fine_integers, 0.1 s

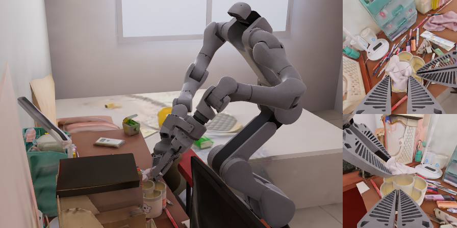R 582 413 95, 57 70 -43, 77 -63 0, 2. L 593 470 148, 61 -8 -79, -55 -76 -35, 42. Camera 988 1681 835, -33 -88 -34, -94 35 0
58237,41324,9513,-21041,-9918,-13265,244,59327,47006,14781,-26446,10249,-9510,4211

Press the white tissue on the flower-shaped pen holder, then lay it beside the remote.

58236,41319,9518,-21042,-9922,-13264,322,59235,47104,13906,-26468,10262,-9467,3942
